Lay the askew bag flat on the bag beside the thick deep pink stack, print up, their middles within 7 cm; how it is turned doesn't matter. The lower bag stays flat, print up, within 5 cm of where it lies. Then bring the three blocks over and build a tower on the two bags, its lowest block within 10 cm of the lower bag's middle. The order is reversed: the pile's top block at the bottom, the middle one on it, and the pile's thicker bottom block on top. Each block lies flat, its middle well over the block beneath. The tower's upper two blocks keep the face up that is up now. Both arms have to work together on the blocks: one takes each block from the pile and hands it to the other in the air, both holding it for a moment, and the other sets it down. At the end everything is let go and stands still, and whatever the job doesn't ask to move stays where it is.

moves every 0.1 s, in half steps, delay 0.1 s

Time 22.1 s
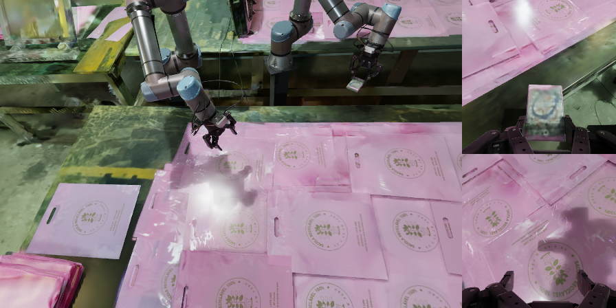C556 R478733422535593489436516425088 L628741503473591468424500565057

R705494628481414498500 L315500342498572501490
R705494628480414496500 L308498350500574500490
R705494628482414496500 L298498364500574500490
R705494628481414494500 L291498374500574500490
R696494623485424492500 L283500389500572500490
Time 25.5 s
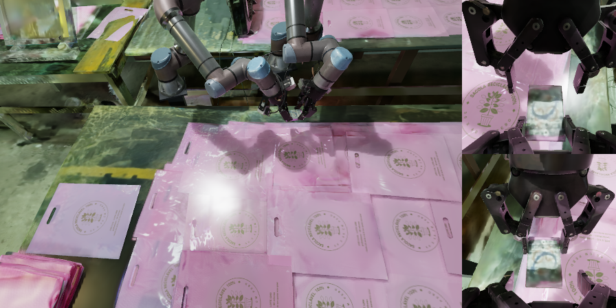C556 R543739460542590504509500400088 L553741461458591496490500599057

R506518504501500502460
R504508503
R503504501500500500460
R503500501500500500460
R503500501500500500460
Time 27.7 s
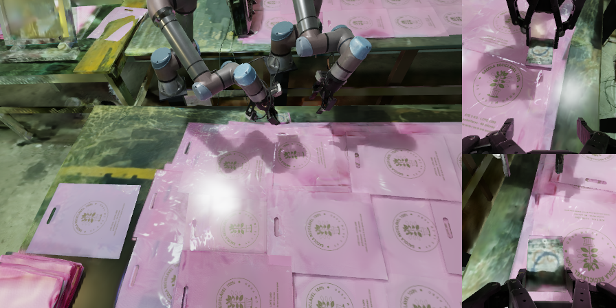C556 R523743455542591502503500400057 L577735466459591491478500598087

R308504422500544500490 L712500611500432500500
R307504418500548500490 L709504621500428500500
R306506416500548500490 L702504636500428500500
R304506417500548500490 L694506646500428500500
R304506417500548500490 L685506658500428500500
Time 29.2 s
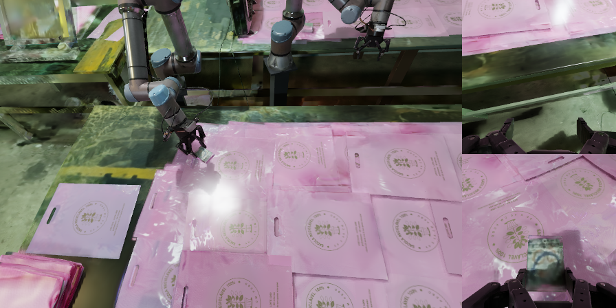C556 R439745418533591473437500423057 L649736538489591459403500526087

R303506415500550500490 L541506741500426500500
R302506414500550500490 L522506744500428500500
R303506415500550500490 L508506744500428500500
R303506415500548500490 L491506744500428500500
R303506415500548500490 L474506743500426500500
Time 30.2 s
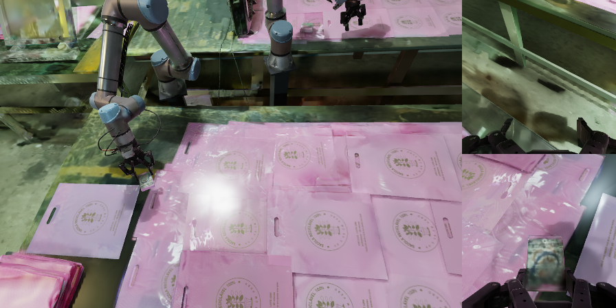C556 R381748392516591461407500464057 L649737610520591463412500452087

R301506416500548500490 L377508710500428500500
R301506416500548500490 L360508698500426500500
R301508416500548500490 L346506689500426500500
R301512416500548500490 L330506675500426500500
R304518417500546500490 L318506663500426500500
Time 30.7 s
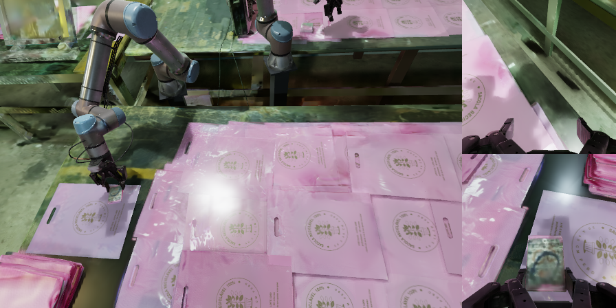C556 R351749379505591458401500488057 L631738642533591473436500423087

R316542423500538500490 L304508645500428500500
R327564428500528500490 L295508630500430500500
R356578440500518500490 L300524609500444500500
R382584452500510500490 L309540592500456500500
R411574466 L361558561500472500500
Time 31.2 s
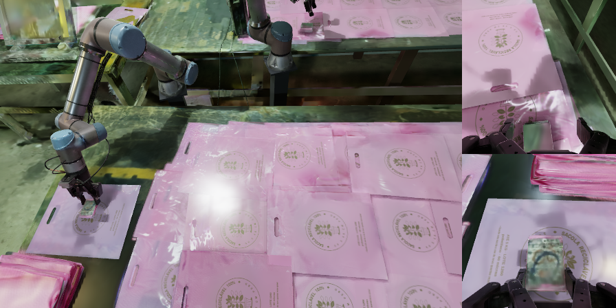C556 R323757367497591458400500507057 L599740665541591488470500405087

R434562475 L410570539498484501500
R459542485 L450558521498492501500
R475526490 L475542508
R486512494 L488526504
R492506497 L494514501
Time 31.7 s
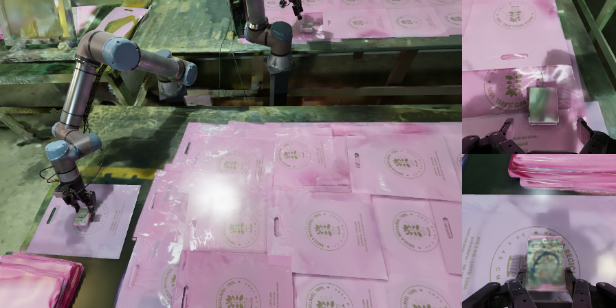C556 R315764364497591458400500508057 L588748670541591490477500403087

R496502497 L497508499
L497504499
hold
hold
hold
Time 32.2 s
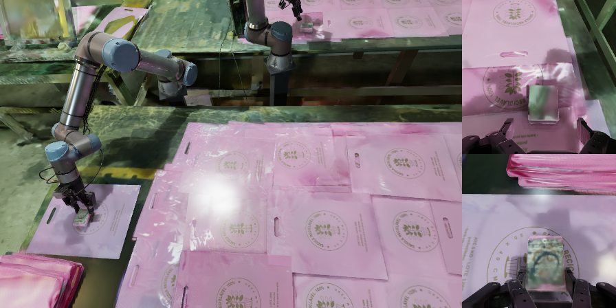C556 R315765364497591458400500508057 L588749670541591490477499403087

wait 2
R500500500
R500502500
R500504500
R500506500
R500508500
R500508500
R501510502
R501510502
R501510502
R501510502
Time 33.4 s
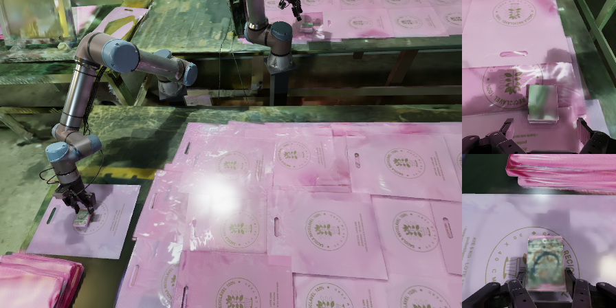C556 R315766363497591458400500508057 L588749670541591490477499403087

R501512502
R501512502
R501512502
R501512502
R501510502
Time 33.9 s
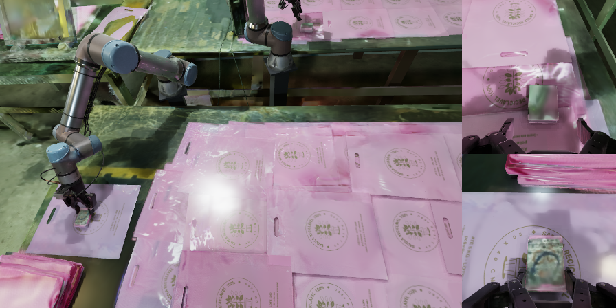C556 R315767363497591458400500508057 L588749670541591490477499403087

R502510504
R502512504
R502512504
R502512504
R501512502
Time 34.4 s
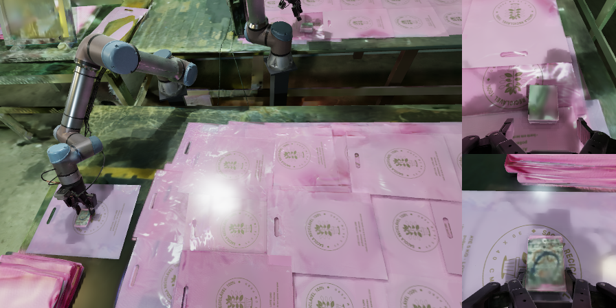C556 R315768363497591458400500508057 L588748670541591490477499403087

R500500500
hold
R501498502
R500496500
hold
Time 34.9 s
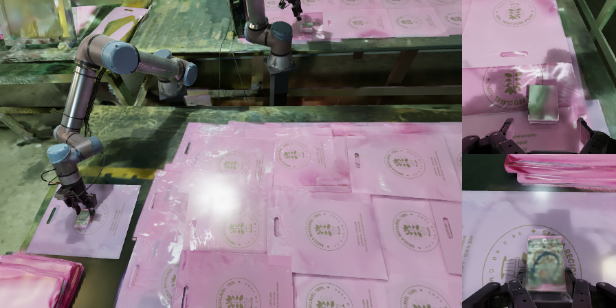C556 R315768363497591458400500508057 L588748670541591490477499403087

hold
hold
R500496500498500501531 L504512500
R500496500498500501531 L510522497
R500496500498500501531 L518542495
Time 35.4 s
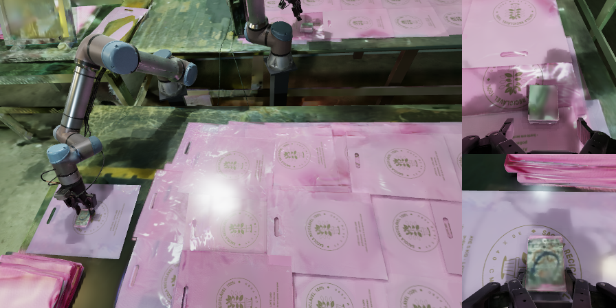C556 R314768363497591458400500508057 L588749670541591490477500403087

R500498500498500501531 L523556493
R501500502500500500524 L528566493
R501502502500500500510 L530570492
L525562492
L521552494
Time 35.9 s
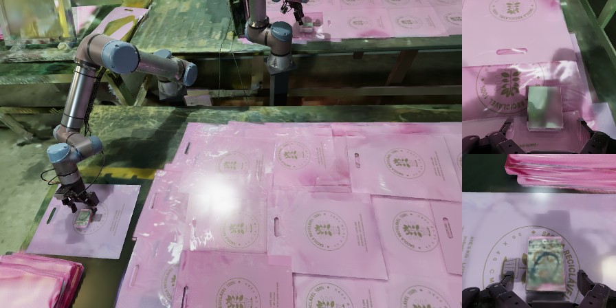C556 R314767363496590457400500508088 L592757670541591490477500403087

L513536496500500500460
L507522496500500500460
L504512498500500500460
L501506497
L499502498500500500460
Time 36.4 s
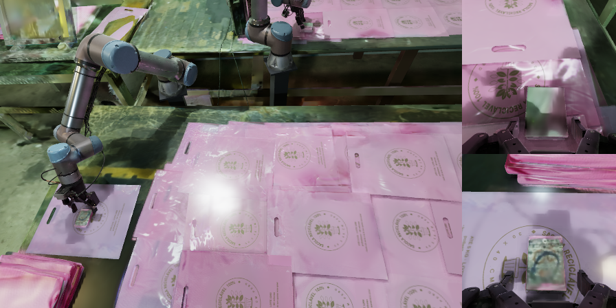C556 R315767363496590457400500508088 L594762669541591490477500403068

L499500498500500500460
L499500498500500500460
L499500498500500500460
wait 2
R500480500 L499476498
R500460500 L499452498
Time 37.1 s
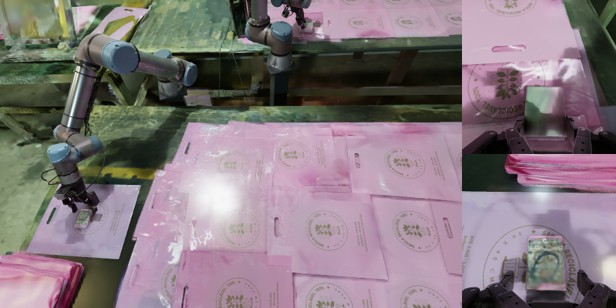C556 R315767363497590457400500508088 L594762669541591490477500403061

R514418506500498500500 L514406493500506500490
R528382511500496500500 L531364487502512499490
R570372528500486500500 L580374460502528499490
R612376545500476500500 L623394434502542499490
R649394561500468500500 L658428405500554500490
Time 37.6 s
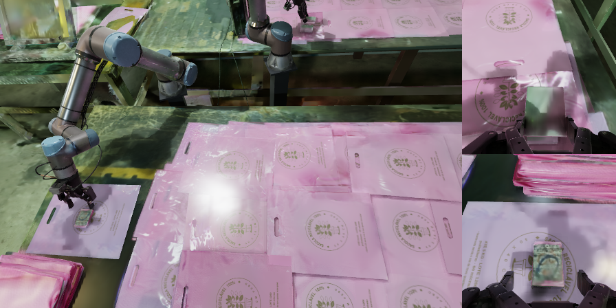C556 R319754365498590457400500505088 L599747666540591487470500405061

R673412572500460500500 L679456383500562500490
R688434580500456500500 L683476361500568500490
R697454585500454500500 L680486347500570500490
R703468588500454500500 L670492330500572500490
R706478589500452500500 L659494317500572500490
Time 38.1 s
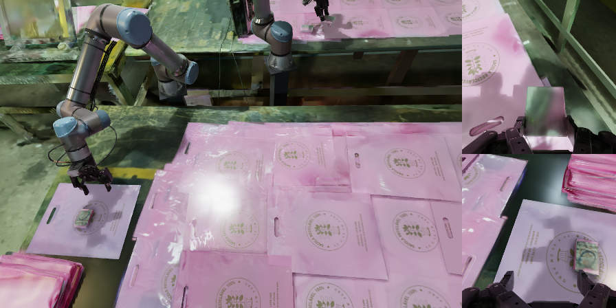C556 R343743375506590458401500486088 L623742649535591476443499418061

R707484591500452500500 L644496305500574500490
R706486589500452500500 L629496294500574500490
R706486589500452500500 L613496284500574500490
R706488589500452500500 L598496276499572498490
R707488591500452500500 L581496269499572498490
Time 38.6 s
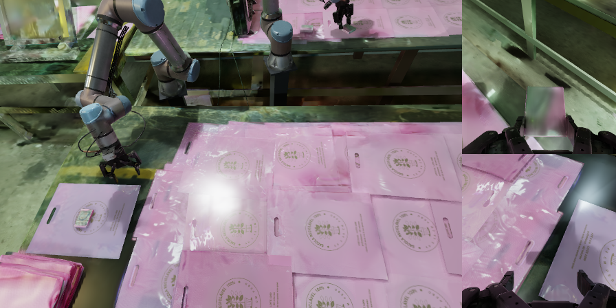C556 R373740388516591461408500462088 L645742620523591465417499445061

R707488591500452500500 L566496266499572498490
R707488591500454500500 L548496261499572498490
R707488591500454500500 L533496258500574500490
R706488594500454500500 L514496256500574500490
R706490594500452500500 L498496255500574500490
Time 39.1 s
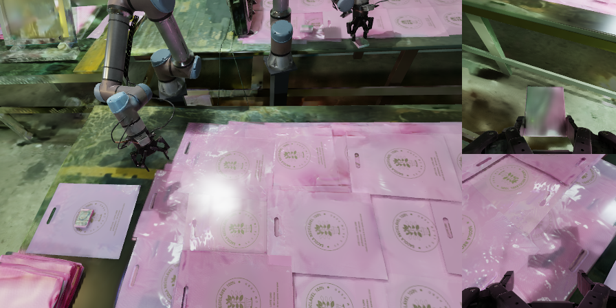C556 R404738401525591466420500441088 L654742585508591458402500480061

R706490594500452500500 L481496257500572500490
R706490594502452499500 L466496258499572498490
R705488592502452499500 L448496262499572498490
R705488592502452499500 L433496265499572498490
R705488592500452500500 L416496271500574500490
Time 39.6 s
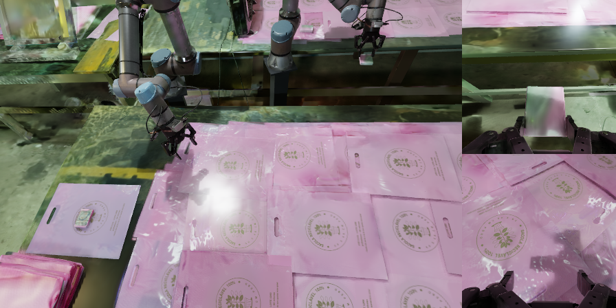C556 R435737414533591473437500423088 L652742549492591458402500517061

R706488594500452500500 L403496276500574500490
R705486592500452500500 L389496283500574500490
R705486592500452500500 L376496289500574500490
R705488592500452500500 L361496299500572500490
R703490593500452500500 L351496306500572500490
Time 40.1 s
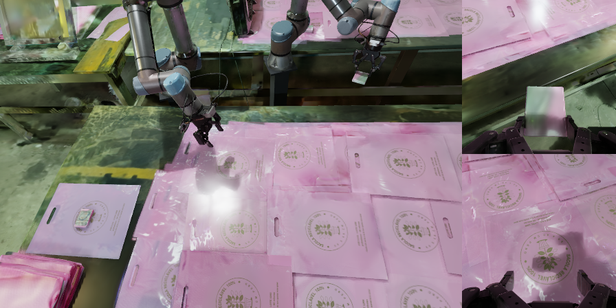C556 R466735428538591482458500409088 L637742515477591465415500553061

R705490592500452500500 L337496318500572500490
R703490593500452500500 L328496327498572501490
R705488592500452500500 L316496339498574501490
R705488592500454500500 L308496350498574501490
R705488592500454500500 L299496364498574501490
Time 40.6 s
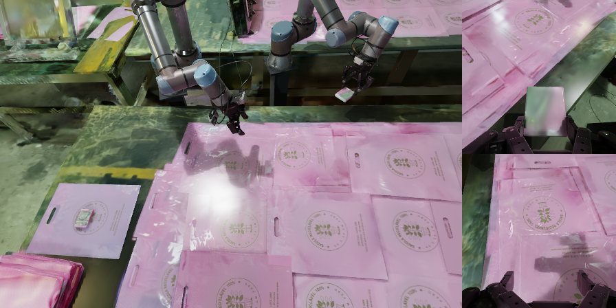C556 R496733441541591492482500402088 L613742488466591475441499581061

R705490592500454500500 L293496373500572500490
R694490588500458500500 L285496389500570500490
R683492583500464500500 L279496398500570500490
R651492569500474500500 L281498415500556500490
R623494557500482500500 L285498429500544500490
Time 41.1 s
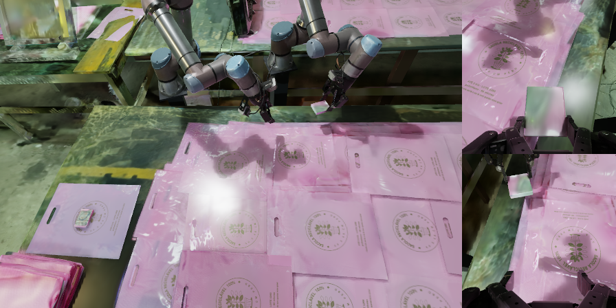C556 R528731455542591502506500400088 L578741468459591491478499597061

R582496539500490500500 L319498448500528500490
R550500524 L352496460497518499490
R527500513 L402496473497510499490
R513502507 L440498483
R506502504 L467498492
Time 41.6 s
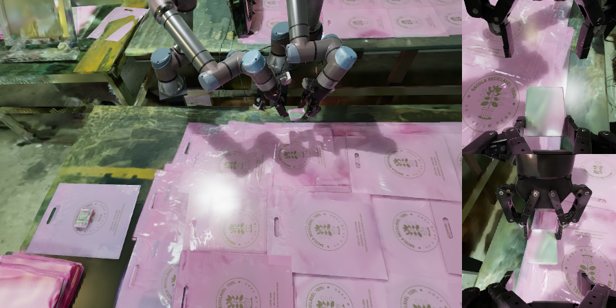C556 R538731459542591504510500400088 L556741462458591496490500599061

L485498496
L493498499
hold
hold
hold
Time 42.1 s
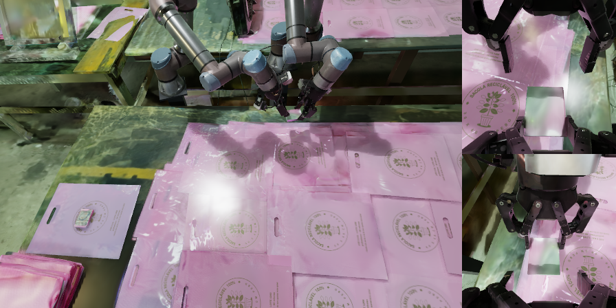C556 R538731460542591504510500400088 L553741461458591496491500600061

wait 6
R504514500
R512528501
R521550503
R530568505
R530570505
R530564505
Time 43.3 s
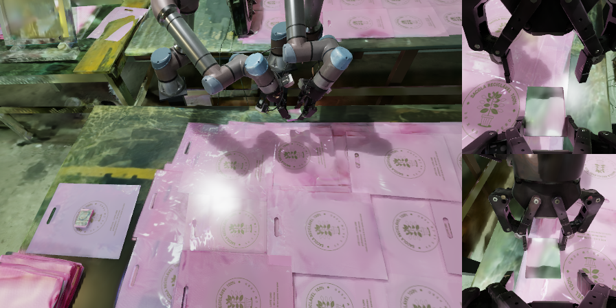C556 R541736459542591504510500400088 L553741461458591496491500600061

R521548505500500500460
R513530504500500500460
R506518504500500500460
R502510504
R501506502501500502460
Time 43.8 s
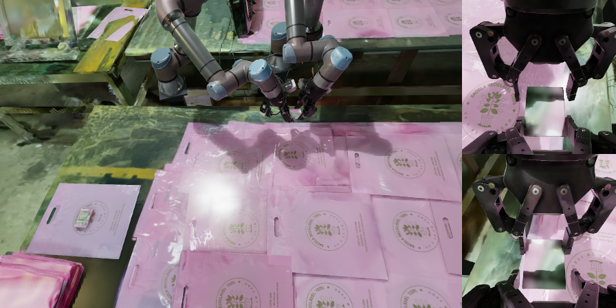C556 R544742460542591504510500400061 L553741461458591496491501600061

R500502500501500502460
R500502500500500500460
R498502501500500500460
hold
hold
hold
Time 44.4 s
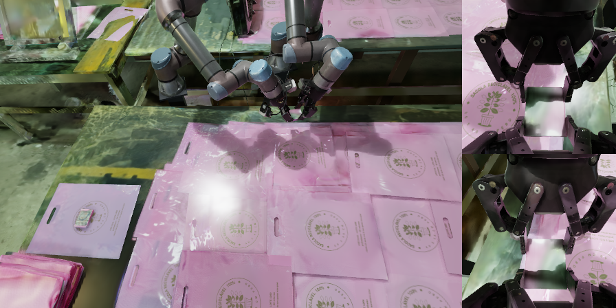C556 R544742460542591504510500400061 L553741461458591496491500600061

hold
hold
L499500498501500502527
L499500498501500502527
L499500498501500502527
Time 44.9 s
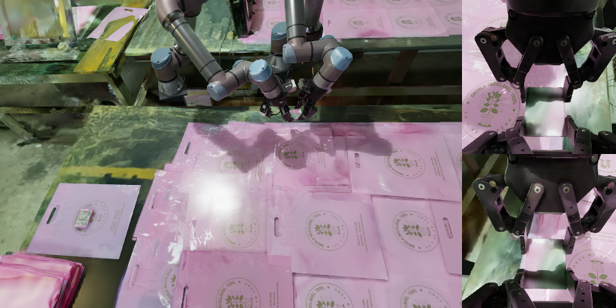C556 R544742460542591504510500400061 L553741461458591496491500600061

L499498498500500500527
R481498498 L521488501500500500525
R464498496 L541478506500498500509
R424498487500502500490 L589466518500494500500
R391496479500504500490 L631454528499488498500
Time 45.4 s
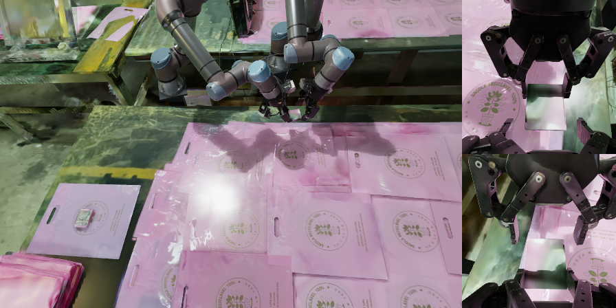C556 R541743460542591504510500400061 L556740461457590496490500600087

R358496462500514500490 L670462544499472498500
R333496448500522500490 L696472560499458498500
R319498434500532500490 L710486580499446498500
R313498426500540500490 L718496594500438500500
R310498421500544500490 L715502611500432500500
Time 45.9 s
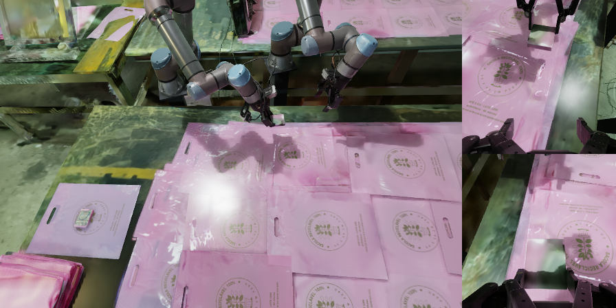C556 R518743452542591500500500400061 L583735469459590488472500596087

R307498418500548500490 L711504622500430500500
R306498416500548500490 L701504636500428500500
R306498416500548500490 L694506646500428500500
R305500414500548500490 L684506661500426500500
R305500414499550498490 L675506670502426499500
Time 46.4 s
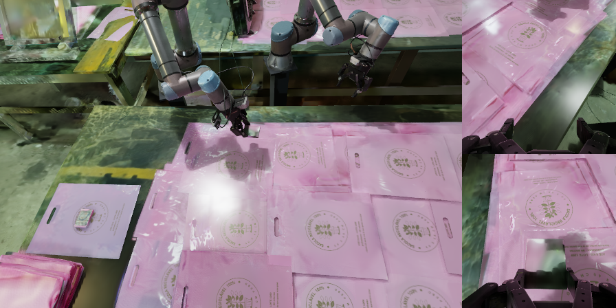C556 R492743441541591491478500403061 L611736486465590476442500582087

R305500414499550498490 L663506682502426499500
R305500414500550500490 L653508689501426497500
R305498414500550500490 L639508701501428497500
R305498414500548500490 L629508708499428498500
R303498415500548500490 L613508716500428500500
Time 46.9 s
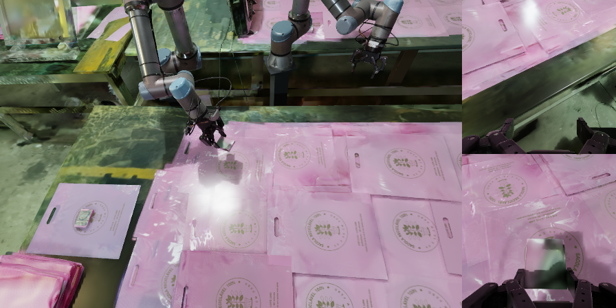C556 R462743428537591481453501411061 L636737513477591465416499554087

R304500417500548500490 L601508723500428500500
R304500417498548501490 L584508729500426500500
R304500417498550501490 L571508735500426500500
R303500415498550501490 L555508739502426499500
R303502415500550500490 L541508741502426499500
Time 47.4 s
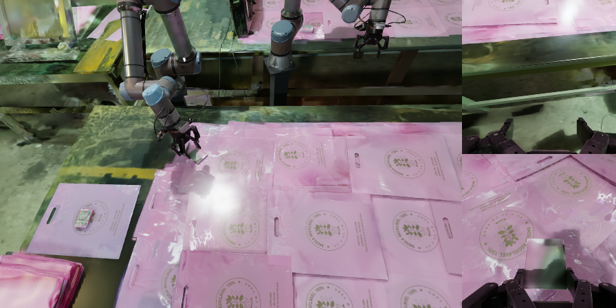C556 R430743414530591471431500428061 L652738549493590458401499515087

R304500413500550500490 L522508744502428499500
R304498413500548500490 L507508745502428499500
R302498414500548500490 L489508745500428500500
R302498414500548500490 L474508743500428500500
R302500414500550500490 L455508740500426500500
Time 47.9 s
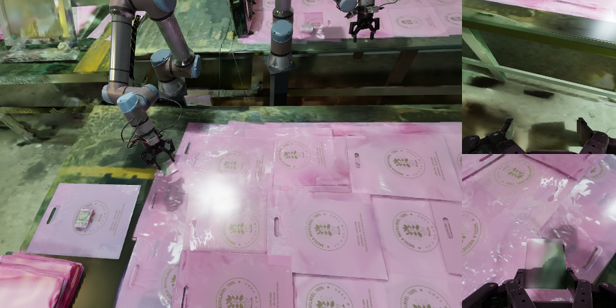C556 R404743402523591465416500445061 L655739582507591458402499481087

R302500414500550500490 L440508736502426499500
R302500414498550501490 L421508730502426499500
R302500414498550501490 L406508726502426499500
R302500414498548501490 L388510718502428499500
R302500414500548500490 L375510710500428500500
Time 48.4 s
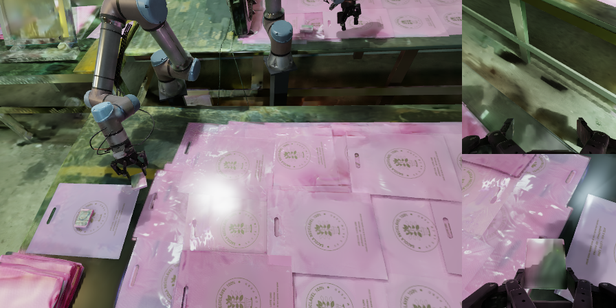C556 R372744388512591460404500471061 L645740621524591465418500442087

R300500414500548500490 L358510699500428500500
R300500414500548500490 L345510690500426500500
R301506416500548500490 L329508676500426500500
R303512415500546500490 L318508663500426500500
R315536421500538500490 L303510643502428499500
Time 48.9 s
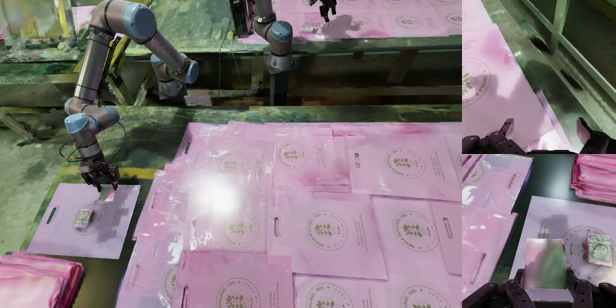C556 R345744377503591458400500493061 L625742647534591475442499418087

R325560427500528500490 L295510630502430499500
R356574440500518500490 L299526608502444499500
R382582452500510500490 L308542590500456500500
R412572463500506500490 L361558561501472502500
R435562472 L409572537501484502500
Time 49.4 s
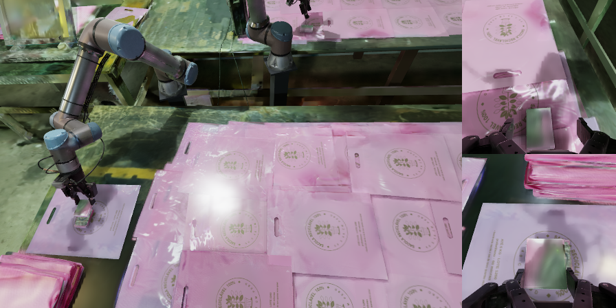C556 R321752367497591459400500507061 L597744667541590488471500404087

R460542482 L449558519501492502500
R476526488 L475542508
R487512493 L488526504
R493504495 L494514501
R496500497 L496508500
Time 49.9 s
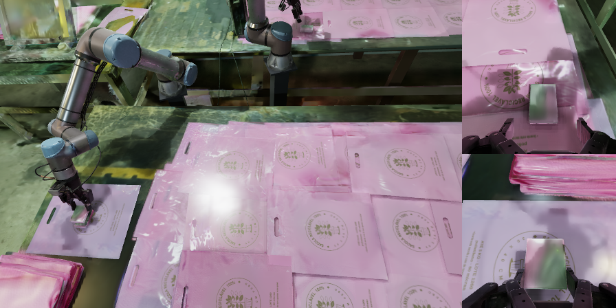C556 R315759364497591459400500508061 L588752670541591490476500403087

L496504500
hold
hold
hold
hold
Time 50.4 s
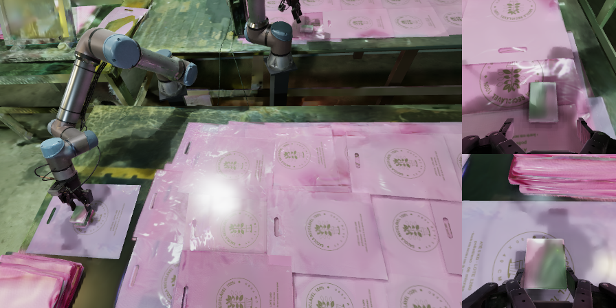C556 R315759364497591458400500508061 L588753670541591490477500403087

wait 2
R500506500 L506510499
R500512500 L513520498
R500520500 L521540496
R500526500 L526556494
R501530502 L530566492
R501530502 L532570493
R501528502 L530562492
